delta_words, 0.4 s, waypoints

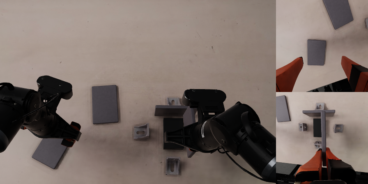R 127 748 180, -13 99 11, 99 12 3, 9. L -198 796 216, 8 100 4, 93 -6 -36, 91. Camera 899, 0 93 37, 100 0 0

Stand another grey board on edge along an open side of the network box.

R right 15 down 7 away 8 tipaway 4 cw 2 tipright 6 close 9 L left 16 down 17 away 4 tipnear 2 cw 4 tipleft 4 open 1
